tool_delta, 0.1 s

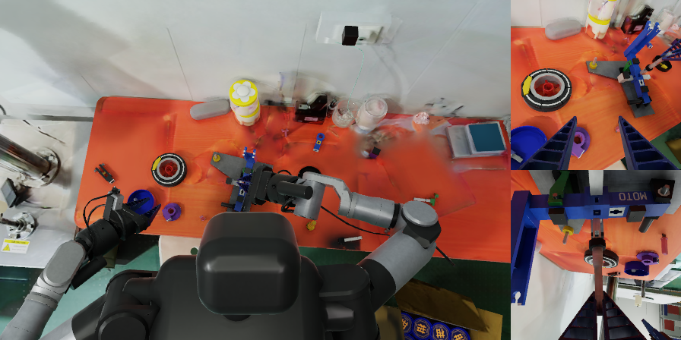R -48 1073 308, -64 70 33, -25 21 -94, 8. L -315 1037 231, 55 50 67, 83 -29 -47, 49. Camera 1244, 0 95 31, 100 0 0

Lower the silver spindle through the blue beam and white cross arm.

R503501502500500500492 L500500500500500500501
